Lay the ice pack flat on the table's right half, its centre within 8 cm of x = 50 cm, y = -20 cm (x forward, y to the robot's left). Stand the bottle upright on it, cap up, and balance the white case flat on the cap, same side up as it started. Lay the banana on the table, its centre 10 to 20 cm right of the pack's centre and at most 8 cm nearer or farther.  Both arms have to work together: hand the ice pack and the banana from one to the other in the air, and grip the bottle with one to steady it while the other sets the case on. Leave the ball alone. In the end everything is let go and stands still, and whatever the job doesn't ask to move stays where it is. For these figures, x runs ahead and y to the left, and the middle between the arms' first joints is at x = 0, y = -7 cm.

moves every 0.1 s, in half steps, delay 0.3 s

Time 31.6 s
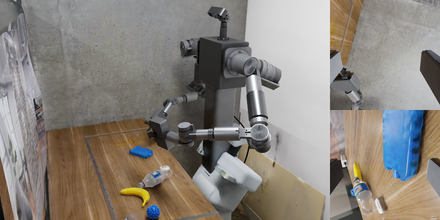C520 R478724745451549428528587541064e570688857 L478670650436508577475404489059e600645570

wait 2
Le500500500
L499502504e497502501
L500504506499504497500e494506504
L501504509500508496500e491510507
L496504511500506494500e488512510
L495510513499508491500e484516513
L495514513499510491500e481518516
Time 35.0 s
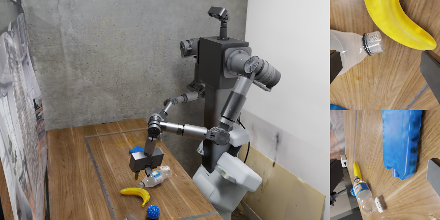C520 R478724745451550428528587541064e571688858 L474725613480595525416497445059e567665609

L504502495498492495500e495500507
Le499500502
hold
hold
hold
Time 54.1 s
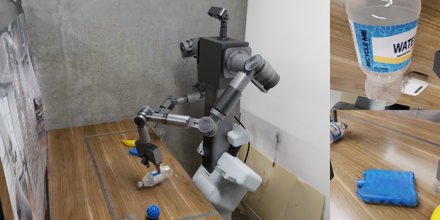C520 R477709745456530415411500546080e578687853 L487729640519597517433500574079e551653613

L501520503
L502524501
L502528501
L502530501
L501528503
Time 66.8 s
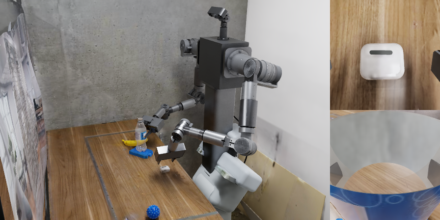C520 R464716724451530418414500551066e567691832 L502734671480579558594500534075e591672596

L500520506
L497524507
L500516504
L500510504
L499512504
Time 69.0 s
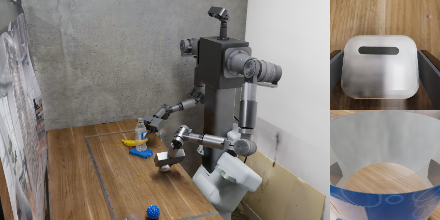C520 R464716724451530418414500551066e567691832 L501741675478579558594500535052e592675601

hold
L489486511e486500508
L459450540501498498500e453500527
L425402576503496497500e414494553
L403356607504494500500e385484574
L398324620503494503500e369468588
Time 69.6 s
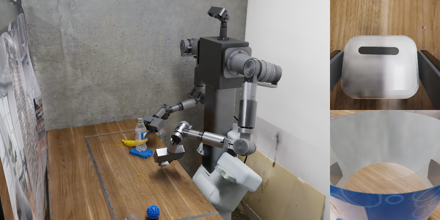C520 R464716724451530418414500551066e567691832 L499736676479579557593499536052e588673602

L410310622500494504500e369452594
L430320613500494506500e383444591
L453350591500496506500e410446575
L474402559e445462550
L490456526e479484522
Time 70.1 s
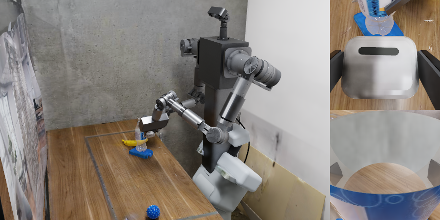C520 R464716724451530418414500551066e567691832 L476694704475580555590498544052e559667621

L497488507
hold
hold
hold
L494502511
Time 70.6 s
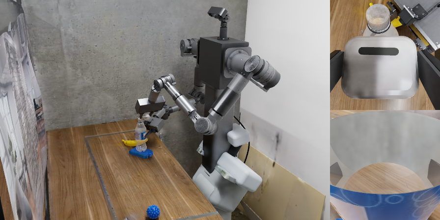C520 R464716724451530418414500551066e567691832 L472681712474579555590500544052e549660631

L488502521
L486502525
L486500525
L486500525
L486500527e486486508
L491500518e489486500
L490502515
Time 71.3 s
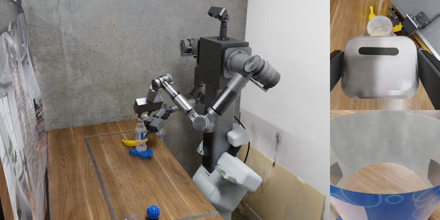C520 R464716724451530418414500551066e567691832 L469682717474579555590499544052e547659634

L488502521
L488500526
L490502522
L491504518
L493506512
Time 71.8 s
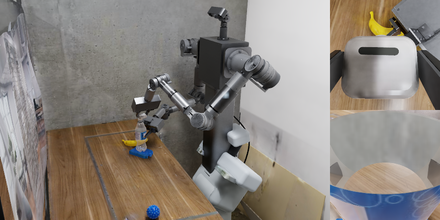C520 R464716724451530418414500551066e567691832 L466683722474579555590499544052e544656637

L495508509e496494494
L499510504e497496490
L501512498
L500512500
L500512500
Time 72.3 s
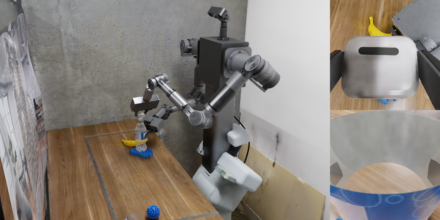C520 R464716724451530418414500551066e567691832 L464684726473579556590499544052e543655639

L500508500
hold
L501502498500498500520
L501500498500498500520
L502500501500500500507
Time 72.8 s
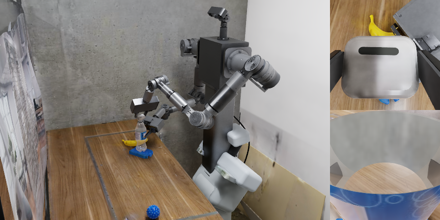C520 R464716724451530418414500551066e567691832 L464686726473579555590499544052e543655639

hold
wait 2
L501474498
L501450498
L503442491
L507444481
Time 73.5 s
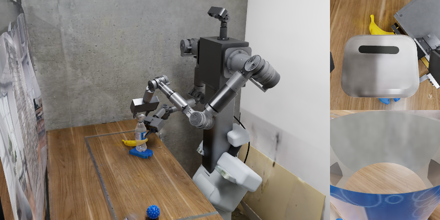C520 R464716724451530418414500551066e567691832 L464685726473579555589499545072e543655638

L510440472
L514436463
L515432459e488466457
L515432459e487462455
L506460472
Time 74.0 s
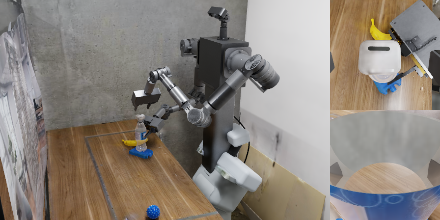C520 R464716724451530418414500551066e567691832 L467671721474579555590499545072e540650635

L499488491
hold
hold
hold
R500500500500500500509
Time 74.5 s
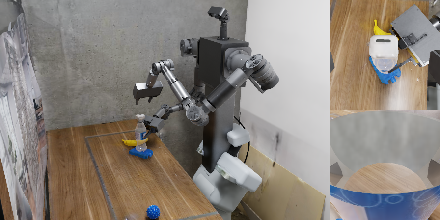C520 R464716724451530418414500551066e567691832 L469660715473579555589500545072e538645628

hold
R500498500500500500514
hold
R500500500500500500496
R500500500500500500494
R500500500500500500505
R500500500500500500506
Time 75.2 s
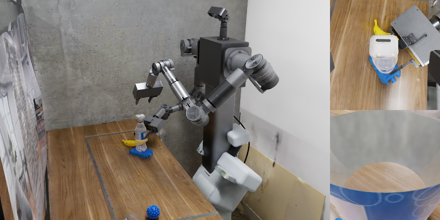C520 R463717724451530418414500551075e567691832 L469660715473579555589500545072e538645628

hold
hold
R512482519
R525466541
R528460551
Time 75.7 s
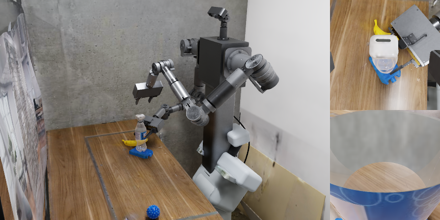C520 R463717724451530418414500551079e568691832 L469660715473579555589500545072e538645628

R528464551
R529464549
R529464549
R528464551
R530464552
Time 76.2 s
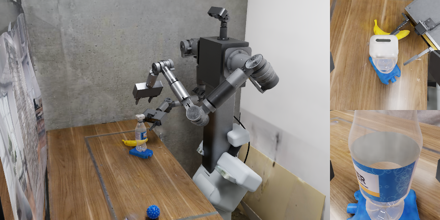C520 R470707734451530418414500551079e575689839 L469660715473579555589500545072e538645628

R517482530
R505498508
hold
hold
hold
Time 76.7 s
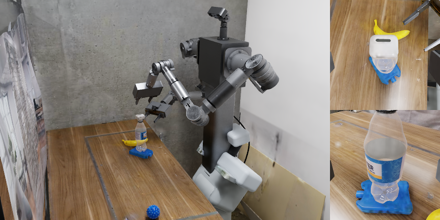C520 R476699744451530418414499551079e581686847 L469660715473579555589500545072e538645628

hold
hold
hold
hold
hold
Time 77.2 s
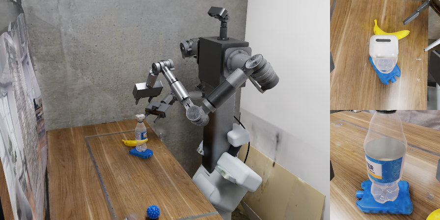C520 R476699744451530418414499551079e581686847 L469660715473579555589500545072e538645628

hold
hold
hold
hold
hold
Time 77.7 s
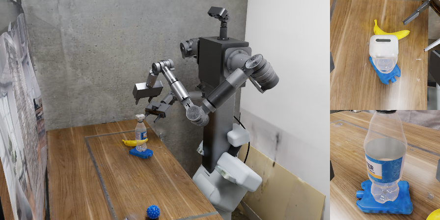C520 R476699744451530418414500551079e581686847 L469660715473579555589500545072e538645628

done
